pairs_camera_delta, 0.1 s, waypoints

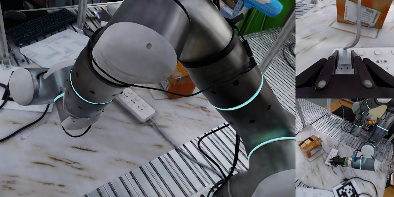R -113 -52 1081, 49 -5 87, 70 62 -36, 25. Camera 794, 23 -68 -70

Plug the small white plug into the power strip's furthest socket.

position x=-2 y=+3 z=+3 rotation rx=-0.6 ry=+0.1 rz=+0.5 grip=-25
